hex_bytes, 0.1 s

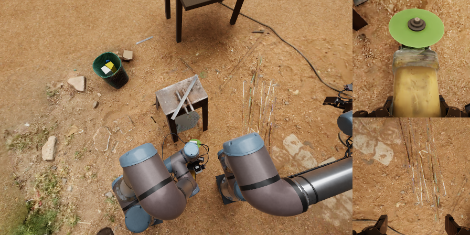R 714 767 307, 13 92 38, -90 -6 44, 88. L 108 1221 105, 11 99 -10, 99 -12 -12, 68. Camera 930, 0 95 32, 100 0 0

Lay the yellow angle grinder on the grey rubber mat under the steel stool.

80080080080080080000096C7F58448318B0798AE6
